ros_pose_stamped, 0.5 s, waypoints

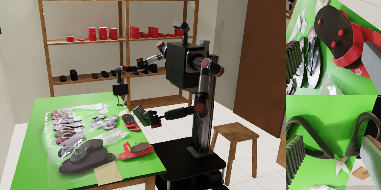R 397 -383 27, 1 35 -93, -100 5 1, 48. L 433 152 110, 4 -87 -48, -50 40 -77, 53. Camera 953 1674 868, -33 -88 -34, -94 35 0
right_pose: {position: {x: 0.3970, y: -0.3826, z: 0.0266}, orientation: {x: -0.676, y: 0.715, z: 0.128, w: 0.127}}
right_gripper: {position: 0.0484}
left_pose: {position: {x: 0.4329, y: 0.1520, z: 0.1101}, orientation: {x: 0.232, y: -0.830, z: 0.494, w: 0.117}}
left_gripper: {position: 0.0533}

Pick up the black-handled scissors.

right_pose: {position: {x: 0.3971, y: -0.3804, z: 0.0224}, orientation: {x: -0.677, y: 0.714, z: 0.128, w: 0.127}}
right_gripper: {position: 0.0476}
left_pose: {position: {x: 0.4334, y: 0.1469, z: 0.1128}, orientation: {x: 0.268, y: -0.823, z: 0.482, w: 0.137}}
left_gripper: {position: 0.0517}
